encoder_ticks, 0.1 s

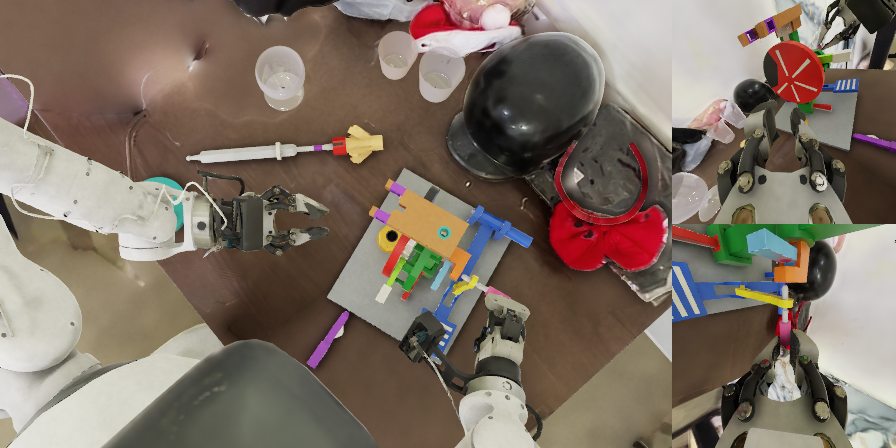R joints 18 -37 -45 -128 -78 10 41, 421 -110 161, 70 40 -59, 57 17 80, 12. L joints 43 -21 14 -110 51 28 43, 333 151 157, 69 -72 1, -68 -65 -33, 17. Camera 203 -3 1264, 13 12 -98, 69 -72 0
2247,1627,1540,592,1157,2164,2518,12,2533,1805,2203,799,2633,2369,2541,17

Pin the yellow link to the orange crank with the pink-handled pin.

2244,1618,1543,591,1159,2170,2528,0,2533,1805,2203,799,2633,2369,2541,17
